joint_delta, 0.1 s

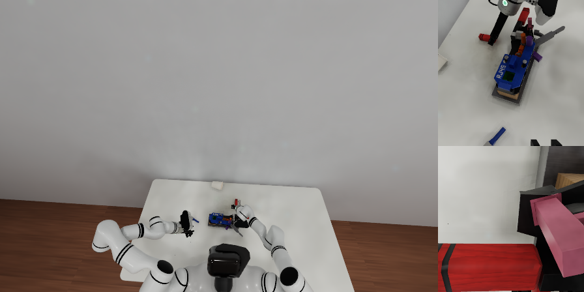R joints 56 120 -120 -37 22 44 231, 494 -85 22, 50 6 -87, 0 100 7, 39. L joints -39 -41 155 122 107 27 193, 273 204 184, 27 -29 -92, -94 -28 -19, 20. Camera -51 22 1338, 66 3 -75, 4 -100 0

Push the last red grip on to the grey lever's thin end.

R514506502534508479491501 L500500500500500500500499
